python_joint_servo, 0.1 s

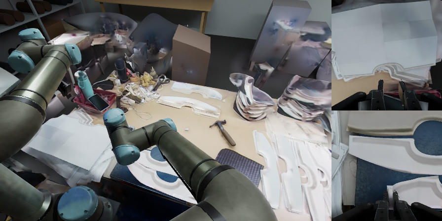R joints 133 -87 117 -120 -90 223, 242 172 129, 0 0 -100, 2 -100 0, 9. L joints 116 -87 90 -94 -91 37, 409 580 304, 2 0 -100, 18 98 0, 28. Camera -68 -112 866, 66 20 -72, 29 -96 0
right.servo_j([2.325, -1.525, 2.044, -2.102, -1.569, 3.891])
right.gripper.move(0.009)
left.servo_j([2.019, -1.520, 1.570, -1.639, -1.586, 0.639])
left.gripper.move(0.028)

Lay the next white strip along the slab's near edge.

right.servo_j([2.409, -1.348, 1.966, -2.202, -1.570, 3.976])
right.gripper.move(0.000)
